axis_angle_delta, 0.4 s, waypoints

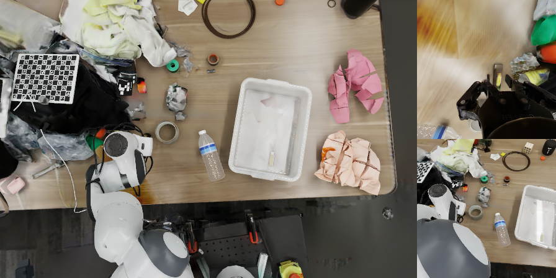R 535 340 18, 7 5 -100, 80 59 9, 48. Camera 404 61 1352, 10 -1 -100, -9 -100 0

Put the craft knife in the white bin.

position: -0.1 0.2 0.0; rotation: 0.64 -0.73 -0.25 0.3; gripper: 4.7
